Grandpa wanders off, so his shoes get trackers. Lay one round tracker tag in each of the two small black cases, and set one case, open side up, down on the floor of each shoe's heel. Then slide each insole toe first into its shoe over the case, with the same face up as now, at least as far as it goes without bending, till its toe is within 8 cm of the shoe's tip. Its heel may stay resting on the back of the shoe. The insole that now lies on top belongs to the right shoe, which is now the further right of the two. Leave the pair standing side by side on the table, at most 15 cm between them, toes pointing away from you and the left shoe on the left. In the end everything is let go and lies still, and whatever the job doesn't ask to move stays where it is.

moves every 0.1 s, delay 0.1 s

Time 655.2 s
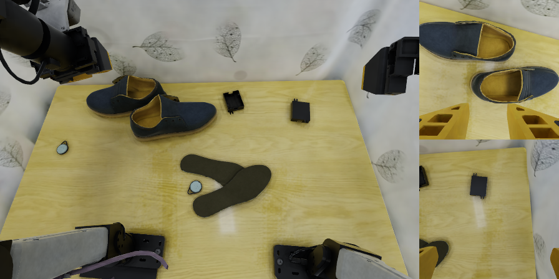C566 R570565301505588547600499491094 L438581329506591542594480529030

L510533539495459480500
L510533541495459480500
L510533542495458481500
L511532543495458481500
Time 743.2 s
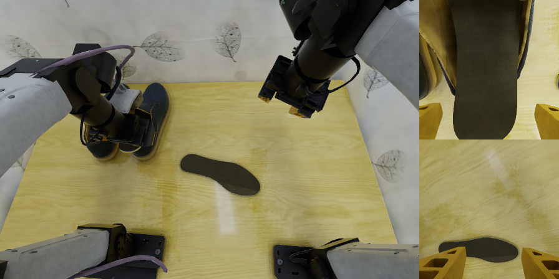C566 R531592310494598518588514454046 L443615305504599510599498484076

L498481504504500501500
L498472503505500501500
L499454501505502501500
L500440499506504500500
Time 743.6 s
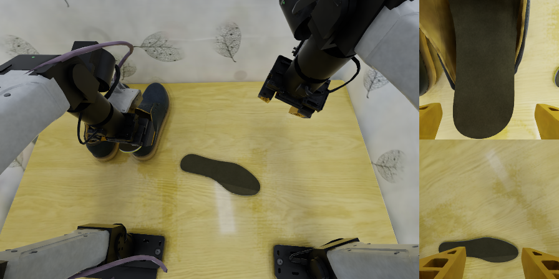C566 R531592310494598518588514454046 L444612304504600508599497484076

L508462499504516499500
L516492498501528497500
L521511494498537496500
L523517492497541495500
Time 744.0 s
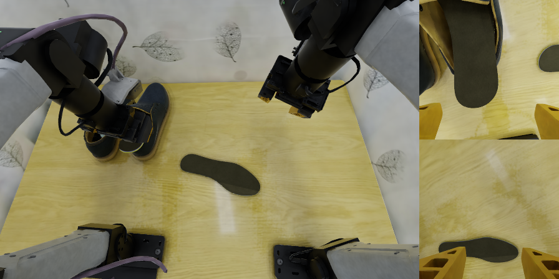C566 R531592310494598518588514454046 L448604302509599507594494465076

L524519492499543494500
L525518493501544493500
L525517492502544492500
L525517492502544491500
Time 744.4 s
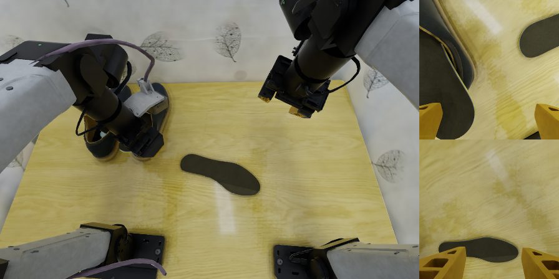C566 R531592310494598518588514454046 L456611300517598500571488430076

L525517491504544491500
L526517491505544490500
L526516491506544489500
L526517491506544488500
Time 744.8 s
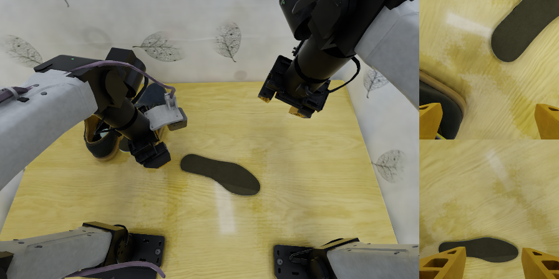C566 R531592310494598518588514454046 L464617298526596495534486407076

L526517491507543487500
L526517490508543487500
L524514491508539487500
L521511492508535488500
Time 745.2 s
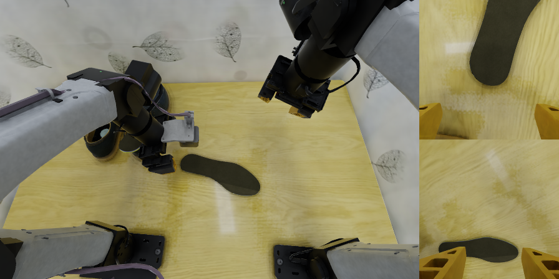C566 R531592310494598518588514454046 L472624296535593489493491401076

L515507493506526490500
L511504494504519493500
L506502495502512495500
L504501497501507497500
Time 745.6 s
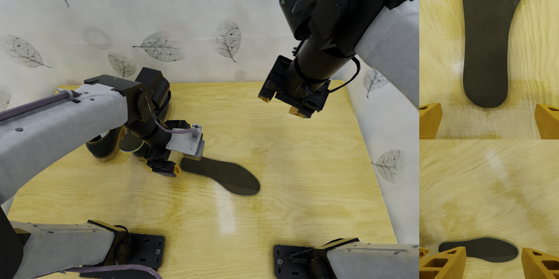C566 R531592310494598518588514454046 L476626294539591485472497404076

L502500498501504498500
L501500498500503499500
L500500498
L500500498
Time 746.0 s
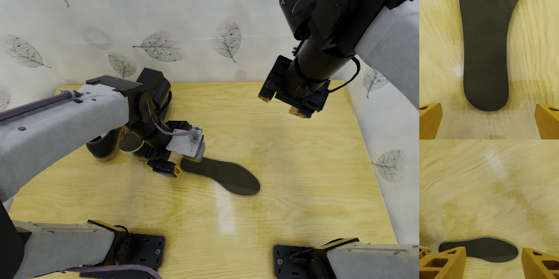C566 R531592310494598518588514454046 L476626294540591485469498405076

hold
hold
hold
hold
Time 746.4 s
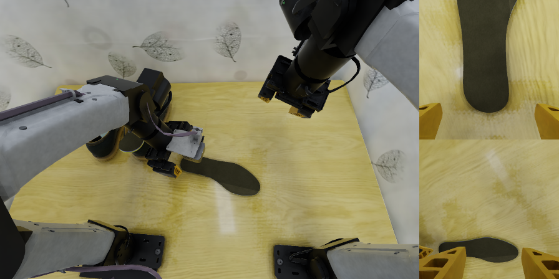C566 R531592310494598518588514454046 L476626294540590485468499405076

L504511500
L508522501500501500500
L508531498
L506533494
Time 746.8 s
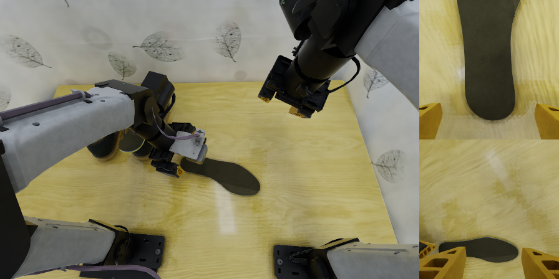C566 R531592310494598518588514454046 L478630295541590485466500406076

L503526493
L502520494498498501500
L501510496498497501500
L500505498498497501500
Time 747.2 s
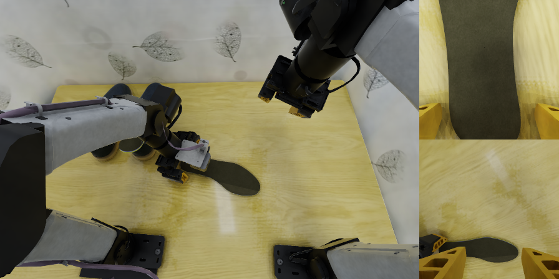C566 R531592310494598518588514454046 L479638293541590484465500406076

L499505497
L499505497
L499505497
L499505497
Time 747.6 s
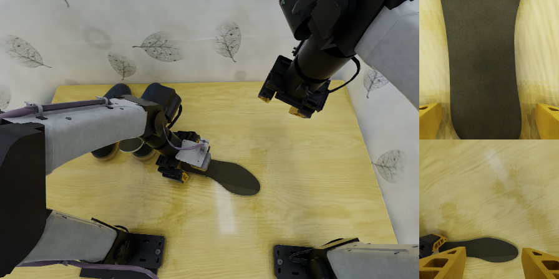C566 R531592310494598518588514454046 L479638293541590484465500406076

L499505497
L498505497
L498505497
L498505497
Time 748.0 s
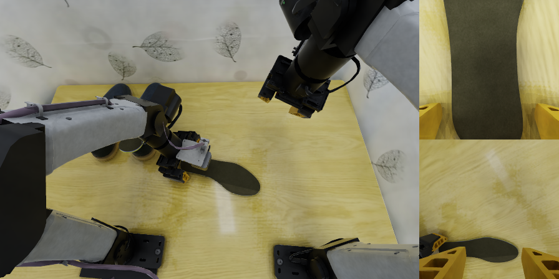C566 R531592310494598518588514454046 L480638293542590485466500406076

L498504499500500502466
L499502500500500501466
L498501502501500502484
L498500504502500502488
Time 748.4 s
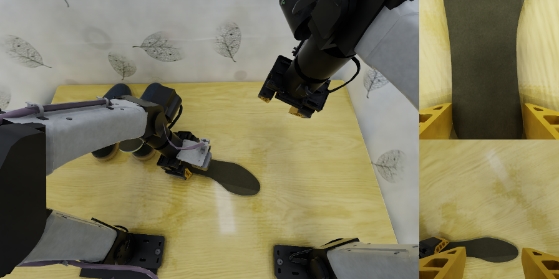C566 R531592310494598518588514454046 L480638293542589484466500406055

L499498506503500501488
L500497507503500501488
L500485507503499501490
L500474508504499501490
L492455506505492502490
L486438508508486503490
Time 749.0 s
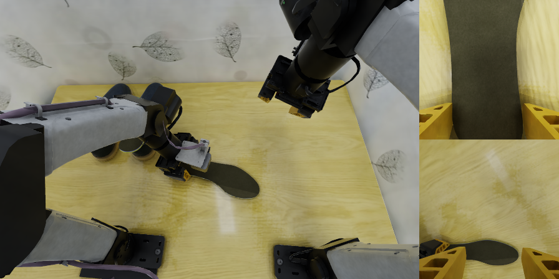C566 R531592310494598518588514454046 L479635290540590481467494406055

L474437499508475505490
L464445490507466508490
L457447487507460508490
L455447485507457508490
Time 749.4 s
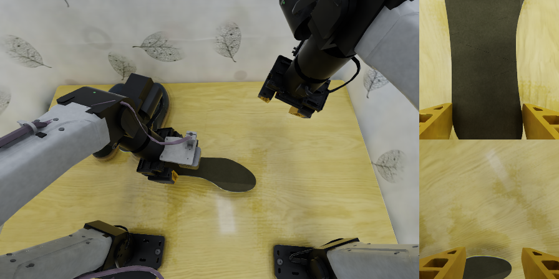C566 R531592310494598518588514454046 L470616285538592495493498400055

L454451486506455507490
L453453487505455506490
L451457491505455506490
L450461492505456506490
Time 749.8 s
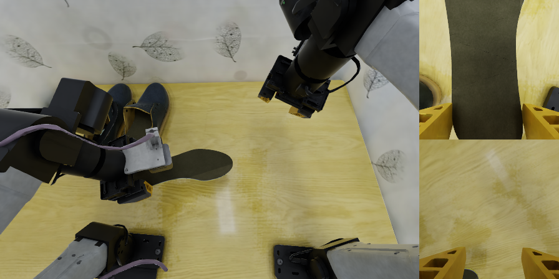C566 R531592310494598518588514454046 L455603277530595510537498407055

L449468493502458506490
L447473494499459506490
L446479496498461507490
L445484496496463508490
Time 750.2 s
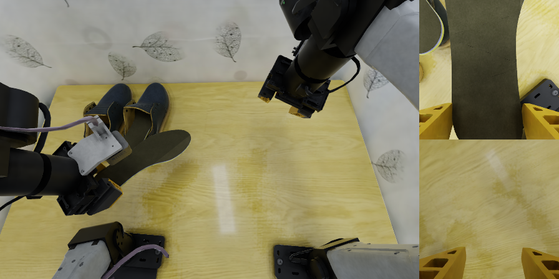C566 R531592310494598518588514454046 L440596274520596518576496435055

L445488495495464508490
L444489495494463509490
L446490494494464509490
L447490493494464510490
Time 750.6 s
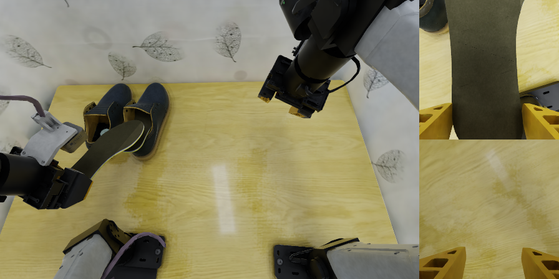C566 R531592310494598518588514454046 L425596274511598515594495465055

L459493493495472509490
L471496494496479508490
L482494494498487507490
L487493496500492506490
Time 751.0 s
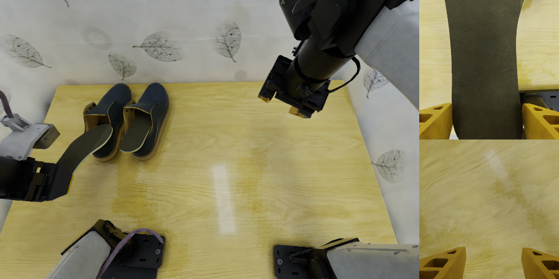C566 R531592310494598518588514454046 L415597273505599509599496491055

L490492497500495506490
L491492497501496505490
L491492498501497505490
L492492498501497505490
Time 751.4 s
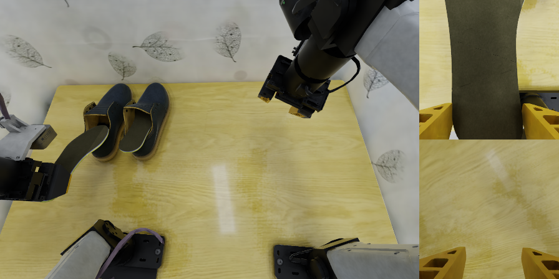C566 R531592310494598518588514454046 L414598272504600508600496495055

L493492499501498505490
L495493499501498504490
L497495499501499503490
L499497500
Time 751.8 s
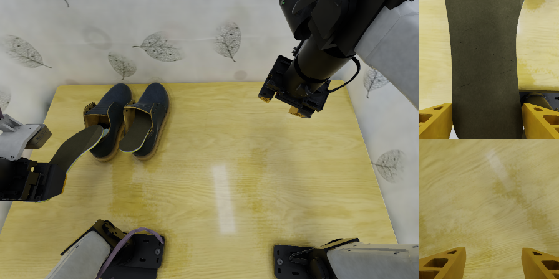C566 R531592310494598518588514454046 L413596272501600508600499496055

hold
hold
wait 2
L502503510498501500490
L503507519495502500490
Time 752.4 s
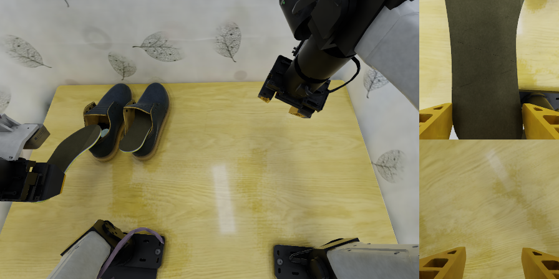C566 R531592310494598519588514454046 L412596273499600509600501497055

L504511525492502500490
L503515526490499500490
L502516526492498500490
L502516527494497500490
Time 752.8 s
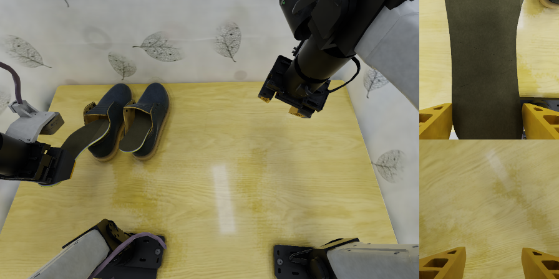C566 R531592310494598519588514454046 L413599282498600502600502493055

L503517527496497500490
L504518527497498499490
L507523523497499498490
L508527519497499497490
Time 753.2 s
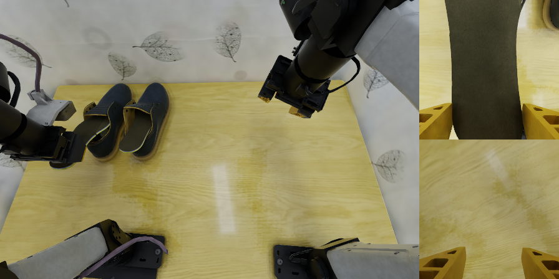C566 R531592310494598519588514454046 L413604291497600501600503495055

L508528519499499497490
L509529517499499496490
L509529516499499496490
L508528514500500496490
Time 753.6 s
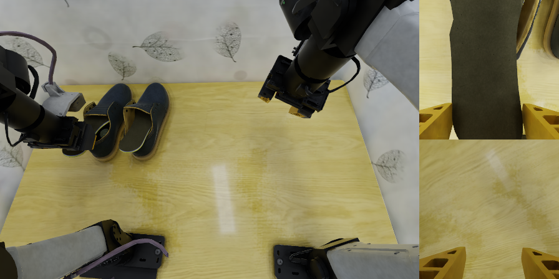C566 R531592310494598519588514454046 L414610300497600506600504495055

L505523515501499496490
L502519516503498497490
L502515510501498497490
L504513503499499497490
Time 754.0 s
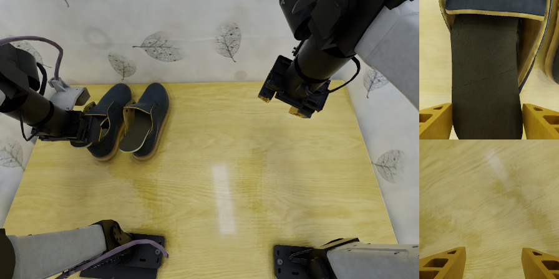C566 R531592310494598519588514454046 L413613307497599512600503496055

L505512499497499498490
L505512498497500498490
L504512498497500498490
L504512498497500498490
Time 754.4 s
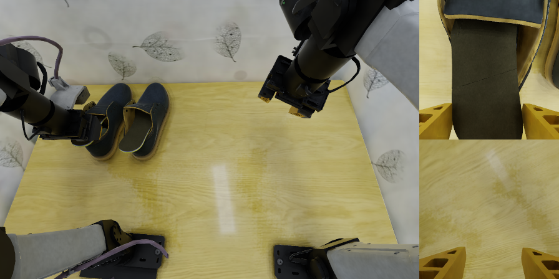C566 R531592310494598519588514454046 L413613307497599512600503497055

L504510498497500498490
L504506498
L503503498
L502502498
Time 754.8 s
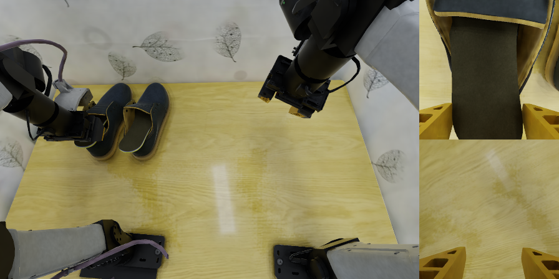C566 R531592310494598519588514454046 L414615307498599510600502498055

L502501498
L501501499
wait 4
L499497500501500500514
L498495502502500501514
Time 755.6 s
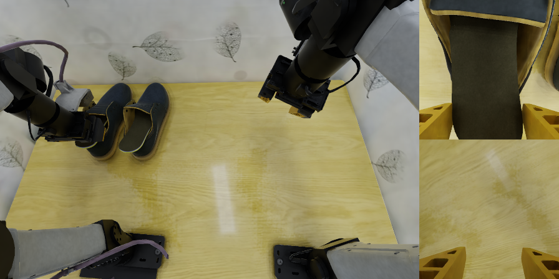C566 R531592310494598519588514454046 L414616307499599510600502498056

L496492503503499501511
L495489504504499501500
L495475501504499502500
L495462499505499502500
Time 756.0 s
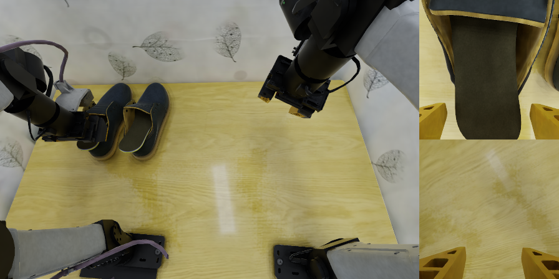C566 R531592310494598519588514454046 L414615306499600509600501498068

L492442496508499504500
L488429494511499507500
L487438490511500508500
L487454488509502509500
